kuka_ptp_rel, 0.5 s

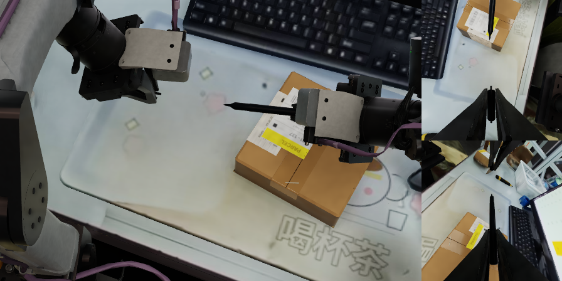R joints 21 91 51 -12 -50 -79, 289 21 143, 9 85 -51, 85 20 49, 9. L joints 14 84 65 -72 28 92, 250 214 149, 9 -45 -89, -97 -22 2, 12. Camera -107 -2 881, 40 15 -91, 34 -94 0

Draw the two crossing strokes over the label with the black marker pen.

R: PTP_REL {A1 1.06, A2 2.03, A3 14.01, A4 -25.14, A5 14.86, A6 1.96}
R: GRIP(0.0)
L: PTP_REL {A1 -0.02, A2 0.06, A3 0.06, A4 0.07, A5 0.01, A6 -0.09}
L: GRIP(0.0)
